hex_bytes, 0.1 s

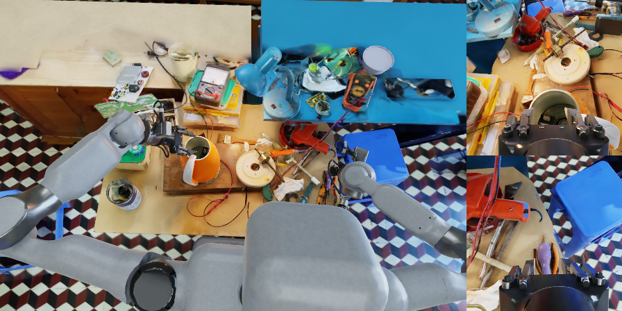R 415 1140 387, 12 93 35, 94 0 -33, 40. L -118 1018 451, 56 80 19, 4 21 -98, 51. Camera 1258, 1 93 37, 100 -2 0

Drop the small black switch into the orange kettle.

8008008008008008008A67FC7EE724800800800674
